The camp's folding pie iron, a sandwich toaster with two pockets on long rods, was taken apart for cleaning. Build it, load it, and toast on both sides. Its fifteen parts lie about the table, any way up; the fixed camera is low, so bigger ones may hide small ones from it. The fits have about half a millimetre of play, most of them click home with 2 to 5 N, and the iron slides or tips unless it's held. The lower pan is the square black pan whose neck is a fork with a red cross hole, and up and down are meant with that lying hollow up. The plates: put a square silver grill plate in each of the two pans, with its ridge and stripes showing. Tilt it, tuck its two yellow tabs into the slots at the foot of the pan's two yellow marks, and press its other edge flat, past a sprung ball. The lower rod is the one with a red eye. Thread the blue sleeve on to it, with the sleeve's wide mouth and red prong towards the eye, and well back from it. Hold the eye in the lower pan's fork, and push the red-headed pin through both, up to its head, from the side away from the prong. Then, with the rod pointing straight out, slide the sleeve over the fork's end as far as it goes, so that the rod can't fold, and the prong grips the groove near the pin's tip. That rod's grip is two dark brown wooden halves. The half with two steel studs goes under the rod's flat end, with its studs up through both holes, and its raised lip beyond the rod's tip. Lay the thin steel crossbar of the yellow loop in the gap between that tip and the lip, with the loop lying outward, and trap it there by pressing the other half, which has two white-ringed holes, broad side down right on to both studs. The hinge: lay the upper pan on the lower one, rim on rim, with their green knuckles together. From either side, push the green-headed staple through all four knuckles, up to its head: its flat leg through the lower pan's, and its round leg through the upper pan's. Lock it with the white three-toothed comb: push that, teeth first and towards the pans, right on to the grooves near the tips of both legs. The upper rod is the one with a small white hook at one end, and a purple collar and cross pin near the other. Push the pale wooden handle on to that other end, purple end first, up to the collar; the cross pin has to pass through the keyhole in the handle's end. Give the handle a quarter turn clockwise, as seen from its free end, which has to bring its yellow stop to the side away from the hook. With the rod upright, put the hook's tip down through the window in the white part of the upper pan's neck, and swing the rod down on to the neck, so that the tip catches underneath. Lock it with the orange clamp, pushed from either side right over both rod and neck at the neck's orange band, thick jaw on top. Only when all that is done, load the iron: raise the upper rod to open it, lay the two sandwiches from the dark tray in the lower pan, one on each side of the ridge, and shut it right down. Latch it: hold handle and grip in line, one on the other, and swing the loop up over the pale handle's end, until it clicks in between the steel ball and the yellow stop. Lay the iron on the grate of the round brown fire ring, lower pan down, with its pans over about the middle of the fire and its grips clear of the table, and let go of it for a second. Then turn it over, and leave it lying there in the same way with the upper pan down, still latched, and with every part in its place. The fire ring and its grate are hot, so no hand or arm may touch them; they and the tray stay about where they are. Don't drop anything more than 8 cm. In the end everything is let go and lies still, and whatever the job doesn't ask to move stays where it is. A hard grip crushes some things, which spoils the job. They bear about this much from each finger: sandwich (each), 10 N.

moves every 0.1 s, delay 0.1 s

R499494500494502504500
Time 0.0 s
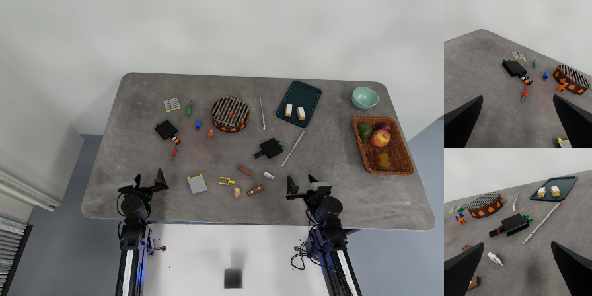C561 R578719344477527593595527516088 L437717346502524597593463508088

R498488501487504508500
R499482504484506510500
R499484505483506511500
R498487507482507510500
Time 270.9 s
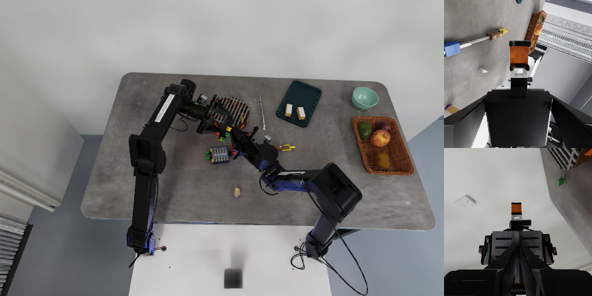C561 R512695382442496581458587474005 L510694385591536481540412525076

R499497494
R499497494
R497497496502495500497
R496497498504492501496
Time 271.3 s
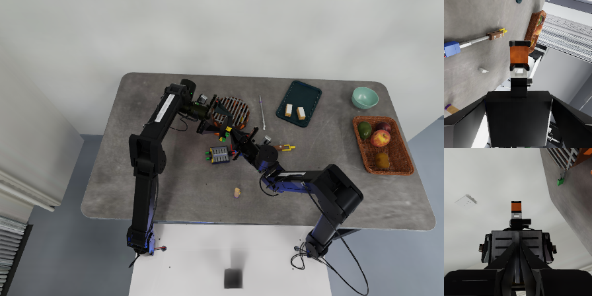C561 R512694381442496581458587474005 L510694385591536481540412525076

R495497499506490502497
R495497500506490503497
R495497500505490503497
R495497500505490502496
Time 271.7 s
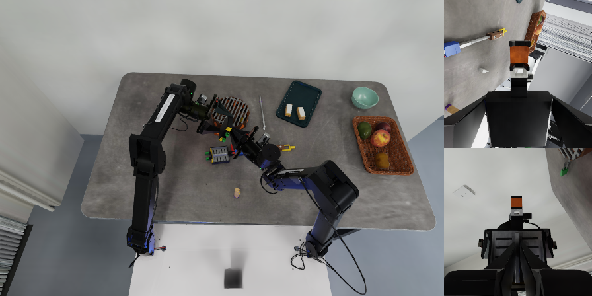C561 R511694382433490574458587475005 L510694385591536481540412525076

R495497500504491502497
R496497499504493502497
R496497499503494502497
R497497499503494501496
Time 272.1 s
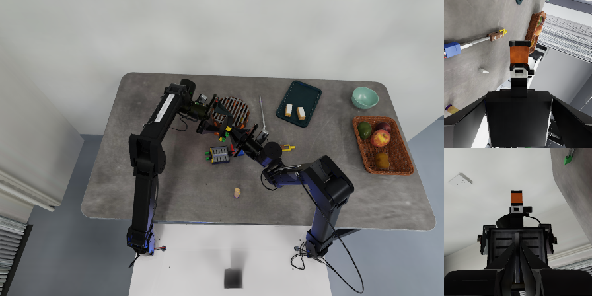C561 R509694383428486568459587475005 L510695386591537481540412525076

R497497500502495501497
R496497499502496501496
R497499499
R498499499
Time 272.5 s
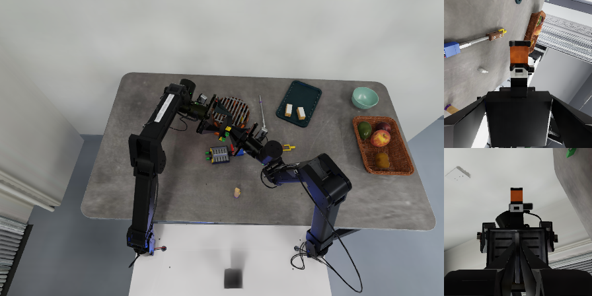C561 R509693383425484564459587474005 L510694386591536481540412525076

R498498499
R498498498
R498499498
R499499499
R499498499
R499499499
hold
R499499499
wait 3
R499499499500500500514
R500500500
R500500500500500500512
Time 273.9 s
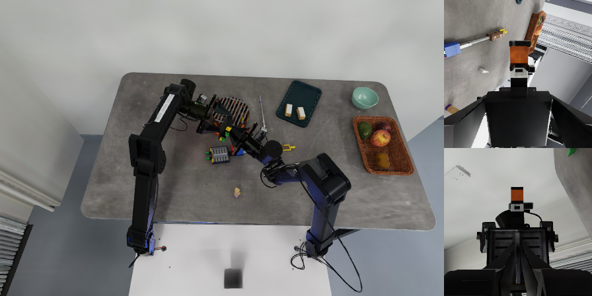C561 R508693383425483564458587475011 L510695385591537481541412525076

R500503500
R500503499 L500498500
R500503499 L500498500
R500504500 L500498500
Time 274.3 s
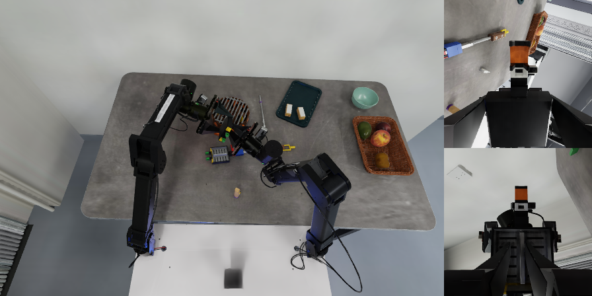C561 R509692383425482564458587475018 L510695385591537481541412525076

R500503500 L500498500
R500503499 L500498500
R504504496 L500498500
R509505492 L500498500
R513505491 L499498501
R516504493 L496500503
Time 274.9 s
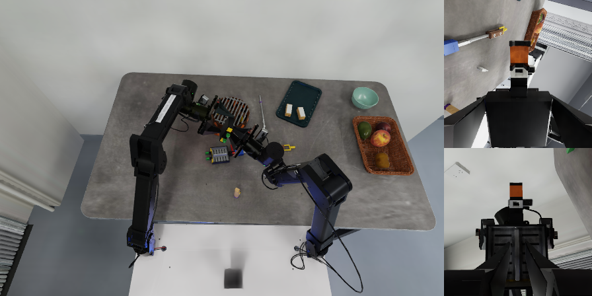C561 R509693380423483562459588474018 L511695384591536479540412525076

R520505500500505496500 L496500504
R523506507501508492500 L496500503
R526508515503510486500 L500506500506502505490
R527511519503512483500 L503511497512505509490
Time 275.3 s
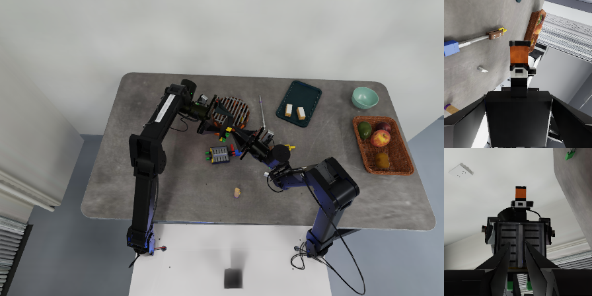C561 R515693379425485564463590478018 L511694385591536480541412524076

R527512520503512480500 L504516495517508512490
R528512521504512479500 L504519494517510512490
R530511521504511478500 L501518495517511512490
R532511520503511478500 L500519496516511513490
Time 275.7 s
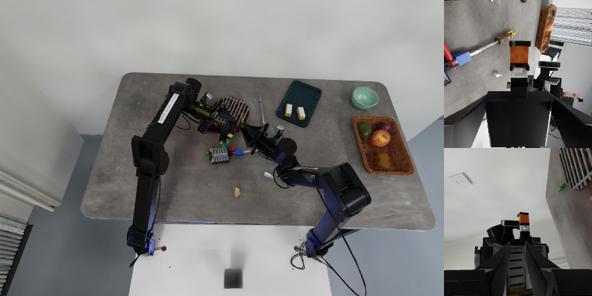C561 R524695385430497571482597486018 L512697383584550480552415503076

R533511517502511478500 L499518495516511513490
R533511514502510477500 L498517495515512512490
R535511512501509476500 L496516495515513512490
R536510510501509476500 L495516496515513512490
